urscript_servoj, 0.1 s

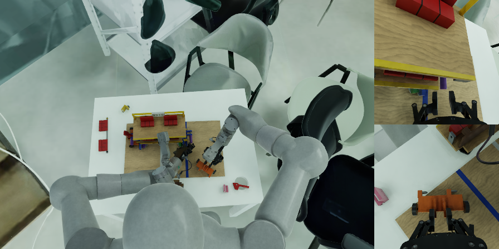R joints 87 35 -127 -70 33 -36 63, 350 -151 65, -43 40 -81, 62 78 5, 19. L joints -54 24 102 -99 -110 -30 44, 437 -58 65, 71 -39 -59, 0 -83 56, 20. Camera 18 -35 1278, 40 -2 -92, -7 -100 -1
servoj([1.5147, 0.6177, -2.2131, -1.2286, 0.5832, -0.6370, 1.1022]) # right
rq_move(185) # right
servoj([-0.9421, 0.4105, 1.7887, -1.7242, -1.9122, -0.5206, 0.7718]) # left
rq_move(185) # left

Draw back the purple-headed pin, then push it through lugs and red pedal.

servoj([1.4910, 0.6343, -2.1983, -1.1471, 0.6778, -0.6036, 1.1078]) # right
rq_move(255) # right
rq_move(183) # left
